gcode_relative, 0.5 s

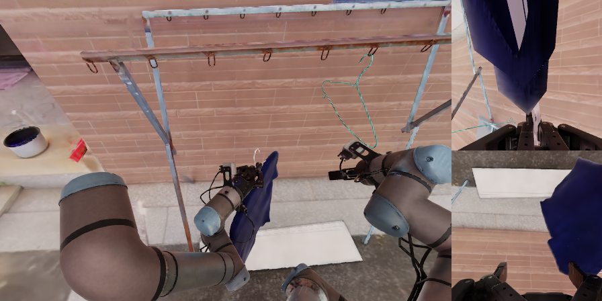R 385 -344 1005, 56 6 -83, -10 100 0, 87. L 477 -79 947, 79 -61 -11, 60 79 -10, 6. Camera -44 45 1572, 70 0 -72, -2 -100 -1

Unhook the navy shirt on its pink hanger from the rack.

T1 G91 G1 X23.2 Y68.5 Z-52.8 A-4.1 B-13.7 C16.9 S76.7
T2 G91 G1 X1.4 Y-59.2 Z-66.4 A-1.7 B2.5 C-13.5 S0.0
